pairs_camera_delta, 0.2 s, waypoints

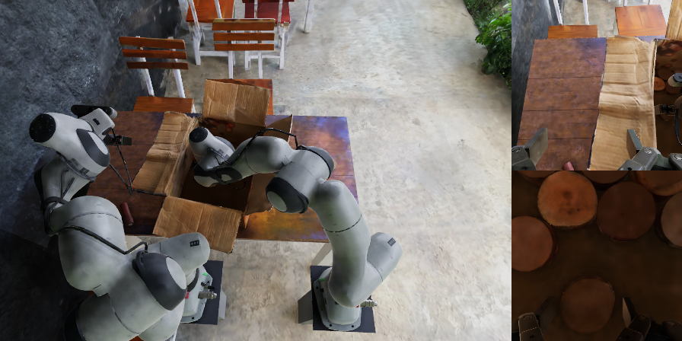R -206 11 1385, 1 40 92, 100 6 -3, 75. L -481 -99 1031, 3 0 100, 100 6 -3, 87. Camera 1242, 0 -49 -87

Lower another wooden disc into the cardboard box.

R: position x=+0 y=+1 z=+0 rotation rx=+0.2 ry=-0.5 rz=-0.1 grip=+1 | L: position x=+0 y=-1 z=+0 rotation rx=+0.0 ry=-0.3 rz=-0.1 grip=+1
